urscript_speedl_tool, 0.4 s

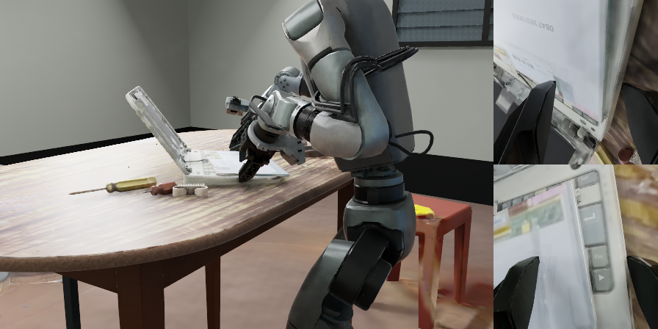R -33 224 1218, -64 67 -36, -4 44 90, 61. L -9 219 986, -40 73 55, -1 60 -80, 45. Camera 253, 0 21 98, 100 0 0

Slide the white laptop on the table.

speedl(in_tool([-0.007, -0.014, 0.006, -0.01, -0.01, 0.00]), a=5) # right
rq_move(67) # right
speedl(in_tool([0.006, -0.018, 0.021, -0.01, 0.00, 0.01]), a=5) # left
rq_move(119) # left
